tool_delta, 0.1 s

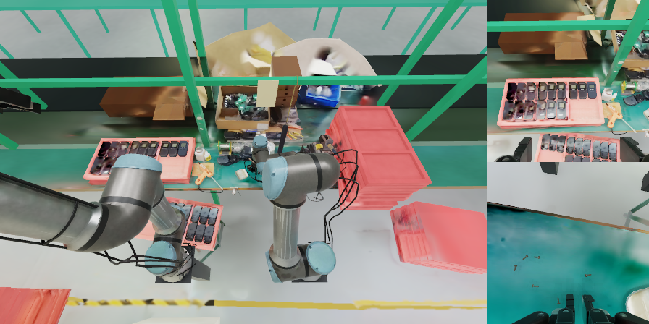R 79 1097 614, 0 100 0, -98 0 -18, 12. L -542 341 368, -1 87 49, 100 1 0, 88. Camera 1126, -1 85 53, 100 1 0

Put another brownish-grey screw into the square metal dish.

R499487506500500500501
